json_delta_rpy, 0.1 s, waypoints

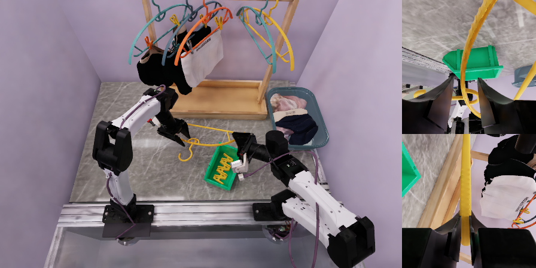R 246 -124 214, 49 80 -35, 14 32 94, 10. L 276 79 142, -13 -32 -94, 84 -54 6, 36. Camera -192 22 954, 52 -2 -85, -2 -100 1

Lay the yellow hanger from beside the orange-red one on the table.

{"right": {"position": {"x": 0.1, "y": 0.1, "z": -1.6}, "rotation": {"roll": -0.2, "pitch": 0.1, "yaw": -0.4}, "grip": 0.00}, "left": {"position": {"x": -4.4, "y": -1.5, "z": 2.5}, "rotation": {"roll": -1.4, "pitch": -0.2, "yaw": 0.2}}}
